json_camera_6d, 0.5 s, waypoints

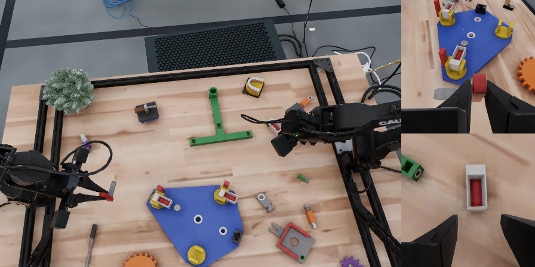R 258 -7 916, -28 -2 96, 80 -56 22, 40. L -236 147 727, 80 35 49, -13 90 -42, 10. Camera 884, -2 -41 -91
{"right": {"position": [0.258, -0.007, 0.916], "rotation": [-0.530, -0.830, -0.174, 0.801, -0.557, 0.219], "gripper": 0.040}, "left": {"position": [-0.236, 0.147, 0.727], "rotation": [0.587, -0.268, -0.764, -0.133, 0.899, -0.418], "gripper": 0.010}}

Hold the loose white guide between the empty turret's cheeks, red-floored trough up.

{"right": {"position": [0.249, -0.007, 0.949], "rotation": [-0.532, -0.828, -0.177, 0.801, -0.560, 0.209], "gripper": 0.040}, "left": {"position": [-0.236, 0.148, 0.727], "rotation": [0.588, -0.268, -0.763, -0.133, 0.899, -0.418], "gripper": 0.000}}
